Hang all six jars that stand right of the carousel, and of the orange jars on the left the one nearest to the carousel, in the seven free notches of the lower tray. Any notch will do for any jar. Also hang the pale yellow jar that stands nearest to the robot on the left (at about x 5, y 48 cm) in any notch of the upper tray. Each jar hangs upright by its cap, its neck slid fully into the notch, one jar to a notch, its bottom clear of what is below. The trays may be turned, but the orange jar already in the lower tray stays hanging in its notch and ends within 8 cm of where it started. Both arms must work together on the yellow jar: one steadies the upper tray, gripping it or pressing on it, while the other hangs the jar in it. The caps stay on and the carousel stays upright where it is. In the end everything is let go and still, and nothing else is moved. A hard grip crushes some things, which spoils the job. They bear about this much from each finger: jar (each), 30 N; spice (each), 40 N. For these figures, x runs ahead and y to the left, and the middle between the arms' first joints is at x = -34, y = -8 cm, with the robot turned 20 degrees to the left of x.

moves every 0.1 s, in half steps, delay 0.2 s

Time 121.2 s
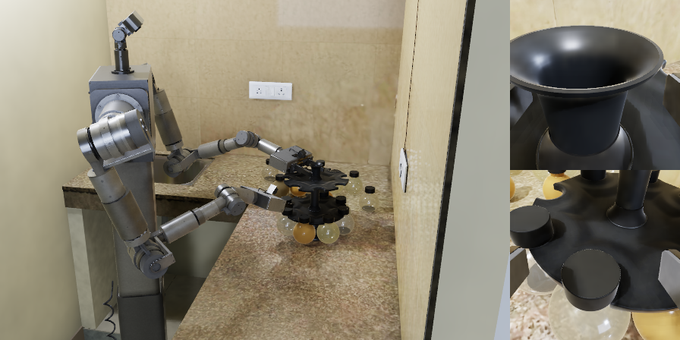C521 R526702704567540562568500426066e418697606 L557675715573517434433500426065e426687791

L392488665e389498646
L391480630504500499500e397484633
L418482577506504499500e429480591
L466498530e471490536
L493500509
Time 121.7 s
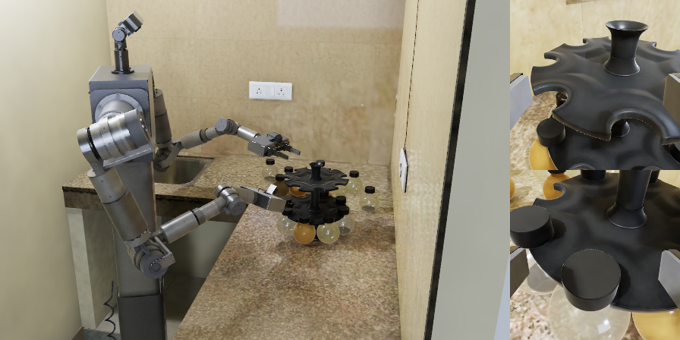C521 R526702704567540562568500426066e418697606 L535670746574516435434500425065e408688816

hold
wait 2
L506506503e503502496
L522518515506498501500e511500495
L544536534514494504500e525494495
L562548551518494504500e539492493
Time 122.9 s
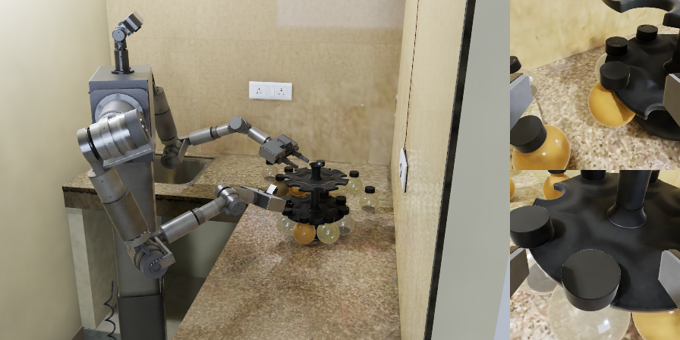C521 R526702704567540562568500426066e418697606 L548686763574533442436510424065e414684818

L564546563510502512500e575464482
L552540550504506513500e573460482
L540532534502510512500e573456480
L532518517499512510500e567454481
L522510499493512509500e561454480
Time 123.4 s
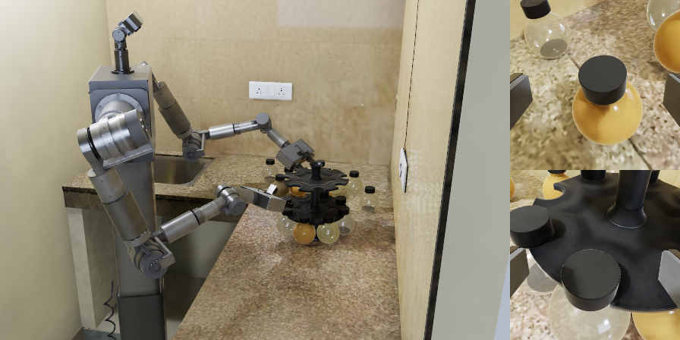C521 R526702704567540562568500426066e418697606 L565704782566550445432511428065e435675813

L516500486491512507500e553458483
L509494479491514505500e545460484
L505490478494512503500e536466487
L505490480494508501500e525476491
L502494486496506499500e515486494
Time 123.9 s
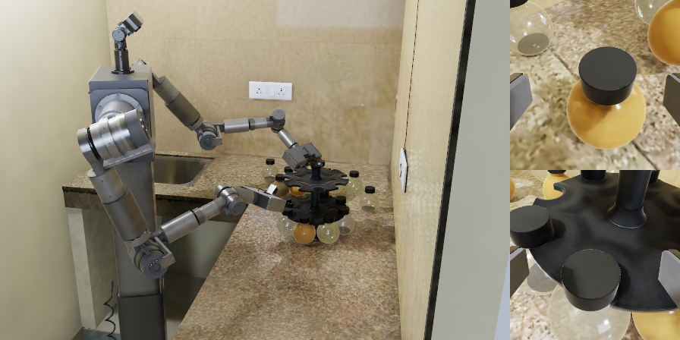C521 R526702704567540562568500426066e418697606 L568707781555552435423502437065e448664809

L501496494e506494497
hold
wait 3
R494484497e502500498
R479442491500498500500e505500497
R462402481e505500497
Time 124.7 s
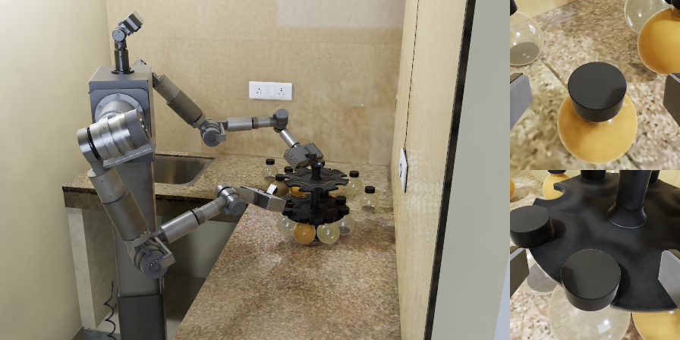C521 R526701704567540562568500426066e418697605 L568706778553550432420501439065e452661808

R454386471e507500495
R452396467e507500495
R467432475e503500496
R487470490e500500498
R498494498
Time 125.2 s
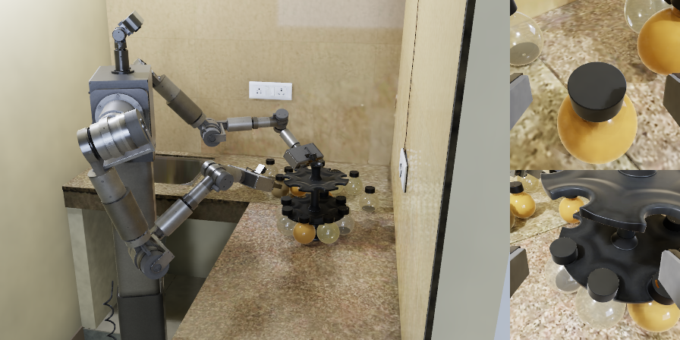C521 R515679698566541563569501427066e419697605 L568706778553550432420501439065e452661808

hold
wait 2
R507500507500498498500e504500503
R524498528503492494500e522498501
R548496545507486491500e547494498
R572490550510484487500e565490495
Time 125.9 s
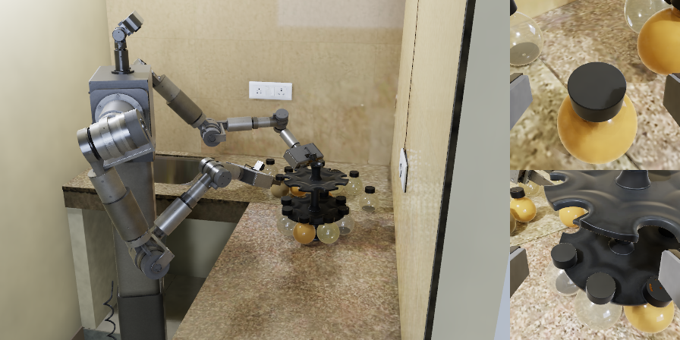C521 R515677698566539564569500428066e421696604 L568706778553550432420501439065e452661808

R591486543514486488500e577486495
R605482527516492488500e577482495
R610480509514498488500e572480494
R593482499511502491500e559482496
R559488494506504497500e537488497
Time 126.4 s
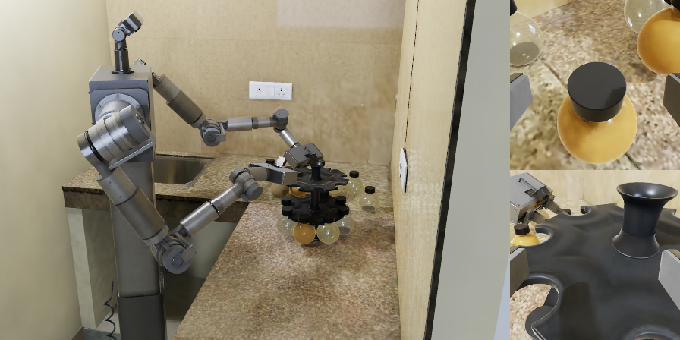C521 R534674709562525575577500436066e435694604 L568706778553550432420501439065e452661808

R523494497e514494500
R504498499
hold
hold
hold
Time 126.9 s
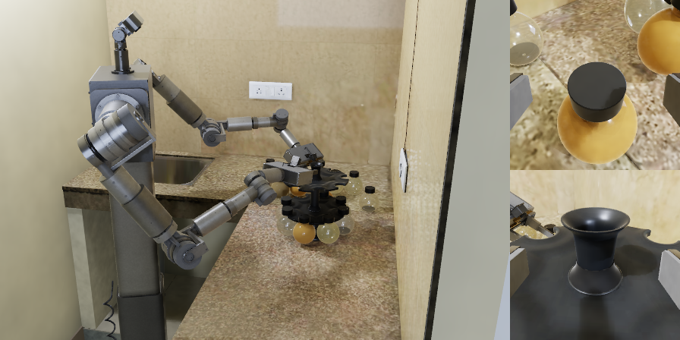C521 R547671708564518575576500435066e444691603 L568706778553550431420501439065e452661808

R512504518e516494502
R537518550500498500500e547478513
R557528567e568466520
R550526549e556468516
R523508521e527484508
R505500507
hold
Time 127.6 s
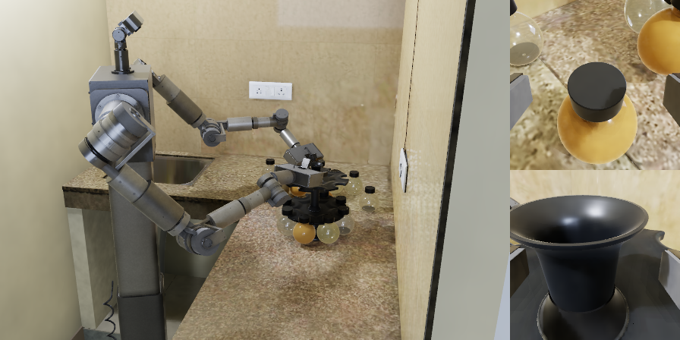C521 R557677717564518575576501435066e454686606 L568706778553550431420501439065e452661808

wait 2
L507508493e507494495
L519530480e522480487
L523542469e531468480
L518532470e527472484
L508512483e513486492
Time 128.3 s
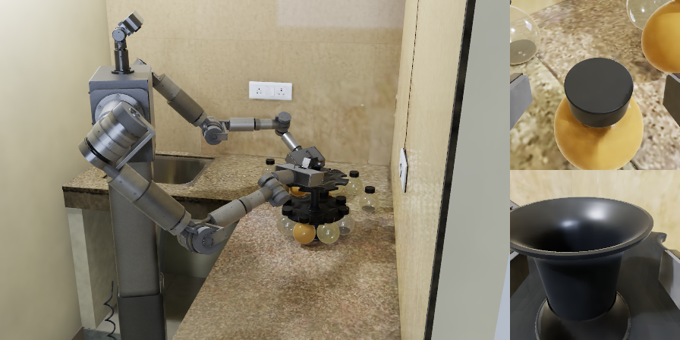C521 R557677718563518575576500435066e455685606 L571710776552551431420501440065e454659806

hold
hold
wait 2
L500500502500500500495
L500500502500500500495
L500500500500498500492
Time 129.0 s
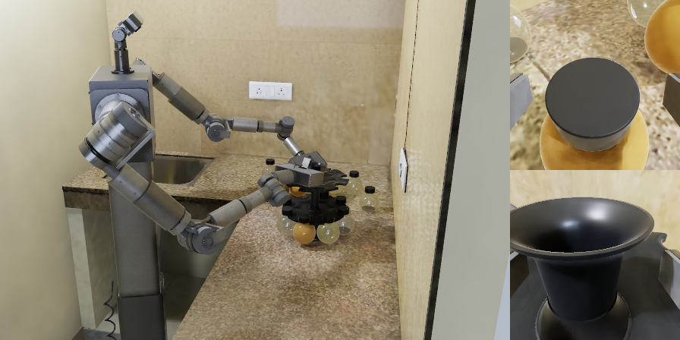C521 R557677718563518575576500435066e455685606 L572713773552550431420500440064e457655805

L500500500500500500492
L500500500500500500492
L502498500500498500492
L500500500500500500492
L498502500500500502492
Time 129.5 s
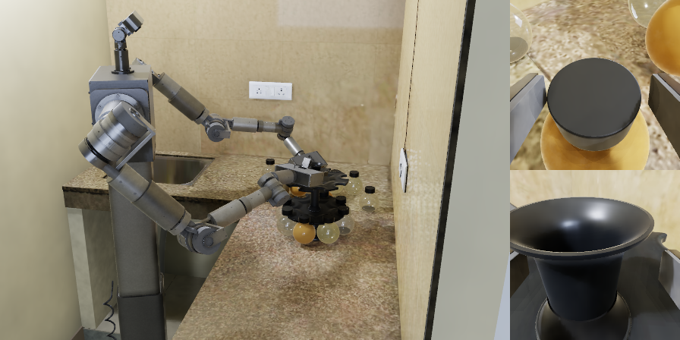C521 R557677718563518575576500435066e455685606 L572713773553550431420501439049e457655805

L500500500500500500492
L500500500500500500492
L500500500500500500495
L500500500500500500495
L500488500500500500506
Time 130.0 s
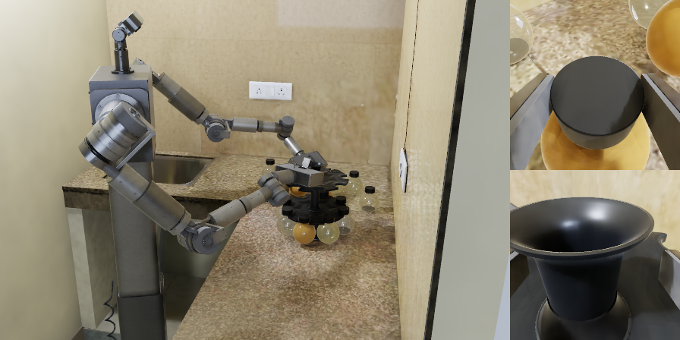C521 R557677718563518575576500435066e455685606 L572713773552550431420500439041e457656805

L500476500
L500472500
L500474500
L500484500
L500482502
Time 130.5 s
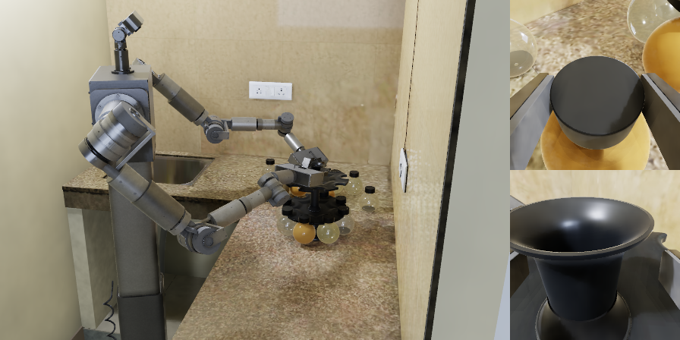C521 R557677718563518575576500435066e455685606 L573707772553550431421500439041e456657804

L500476500
L500472500
L500472500
L500484500
L500482502
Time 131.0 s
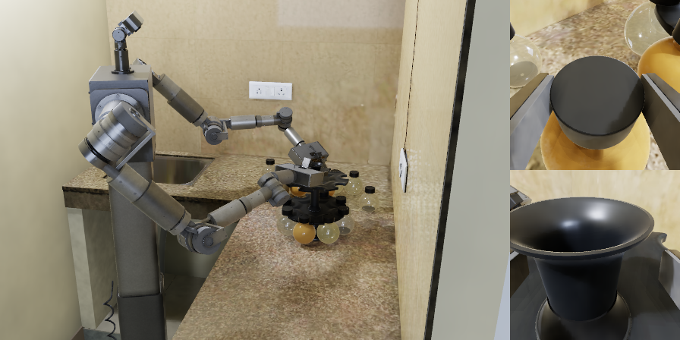C521 R557677718563518575576500435066e455685606 L573701772553550431421500439041e455658805

L500476500
L500472500
L500472500
L500482502
L502494502
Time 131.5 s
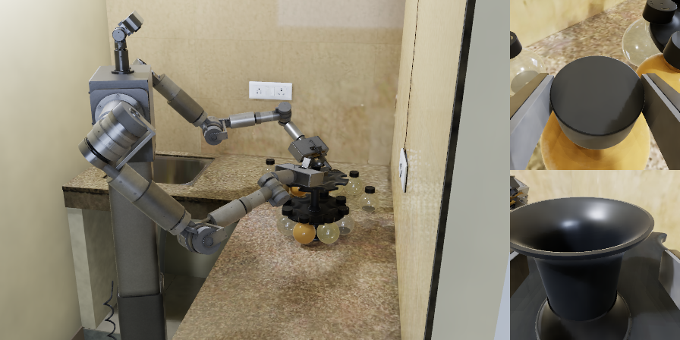C521 R557677718563518575576500435066e455685606 L573695772553550431421500439041e455659806

hold
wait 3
L493504495e494508499
L473516480502506500500e480528495
L446530464504510499500e463548493
L424540449506512499500e443570488
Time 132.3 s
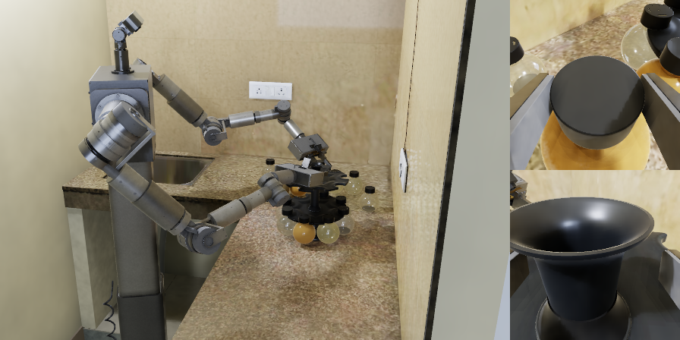C521 R557677718563518575576500435066e455685606 L573693772553550431421501439041e454659806

L404546438506516499500e431576486
L398540435504516499500e425572485
L401534440502514498500e427564486
L414524450502510498500e437550487
L444516468500506500500e459530492
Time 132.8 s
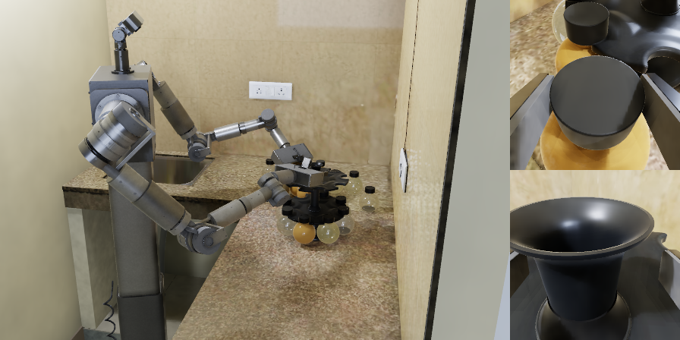C521 R557677718563518575576500435066e455685606 L550702758545552427413505451041e439676803

L478508487e484512496
L496502497
L500500500
hold
hold
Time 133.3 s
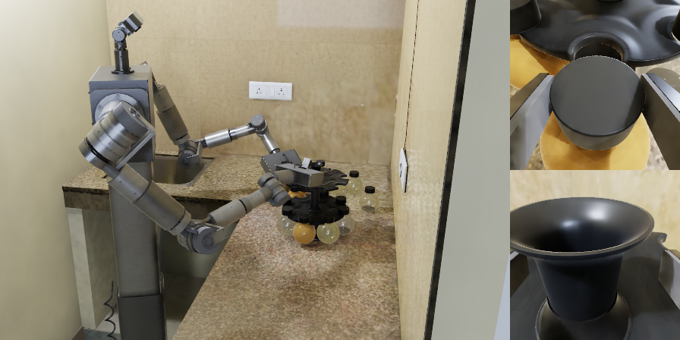C521 R557677718563518575576500435066e455685606 L540706752542553426411505454041e431682801

R498500500500502500495 L501500496
R496500501500502500495 L503500492
R495500503500500500492 L503500490
R497500504500500500492 L503500492
R500500502500500500492 L503500494
R500500500500500500492 L503500494
R500500498500500500492 L503500494
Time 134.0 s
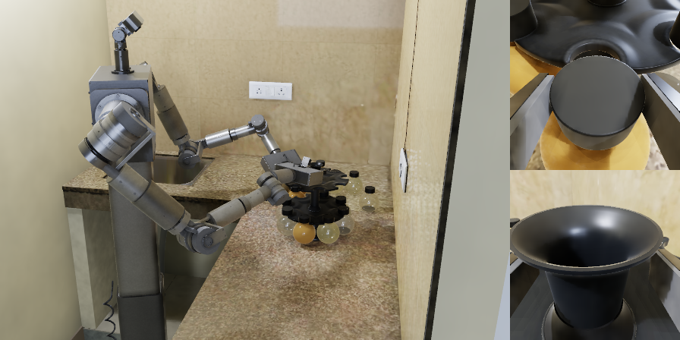C521 R557676719564518575576500435054e454685607 L541705751541553426411505455041e431682800

R500500498500500500492 L501500494
R500500500500500498492 L501500494
R500500500500500500492 L503500494
R500502500498500500492
R500498500500500500492
